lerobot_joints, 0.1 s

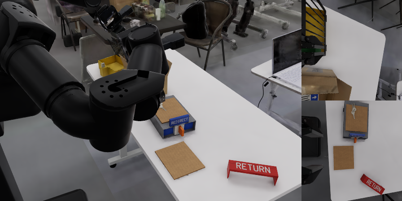R joints -59 -66 59 -131 -155 30 -89, 360 -201 283, 27 0 -96, 0 -100 0, 61. L joints 90 104 73 -92 120 30 36, 502 468 173, 48 13 -87, 27 -96 0, 8. Camera 39 -869 761, 34 75 -56, 91 -42 0
{"right_j1.pos": -59.5, "right_j2.pos": -66.3, "right_j3.pos": 58.8, "right_j4.pos": -131.0, "right_j5.pos": -155.4, "right_j6.pos": 30.5, "right_j7.pos": -89.2, "right_grip.pos": 57, "left_j1.pos": 89.7, "left_j2.pos": 104.1, "left_j3.pos": 72.8, "left_j4.pos": -91.8, "left_j5.pos": 120.2, "left_j6.pos": 30.4, "left_j7.pos": 35.7, "left_grip.pos": 8}

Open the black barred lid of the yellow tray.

{"right_j1.pos": -59.5, "right_j2.pos": -66.3, "right_j3.pos": 58.8, "right_j4.pos": -131.0, "right_j5.pos": -155.4, "right_j6.pos": 30.5, "right_j7.pos": -89.2, "right_grip.pos": 56, "left_j1.pos": 87.4, "left_j2.pos": 111.1, "left_j3.pos": 73.2, "left_j4.pos": -80.0, "left_j5.pos": 124.1, "left_j6.pos": 40.2, "left_j7.pos": 34.4, "left_grip.pos": 2}
